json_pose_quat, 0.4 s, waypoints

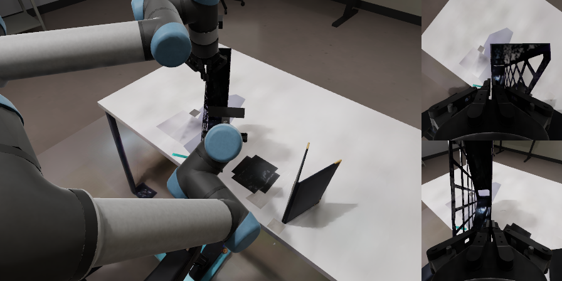R 646 -97 200, 58 46 -67, 62 -78 0, 4. L 709 42 317, 21 17 -96, 62 -78 -1, 4. Camera 175 -481 815, 50 47 -73, 69 -73 0
{"right": {"position": [0.646, -0.097, 0.200], "rotation": [0.136, -0.863, -0.301, -0.383], "gripper": 0.004}, "left": {"position": [0.709, 0.042, 0.317], "rotation": [0.048, -0.935, -0.326, -0.128], "gripper": 0.004}}

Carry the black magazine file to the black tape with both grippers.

{"right": {"position": [0.646, -0.100, 0.205], "rotation": [0.129, -0.865, -0.294, -0.385], "gripper": 0.000}, "left": {"position": [0.712, 0.039, 0.321], "rotation": [0.047, -0.938, -0.318, -0.128], "gripper": 0.000}}
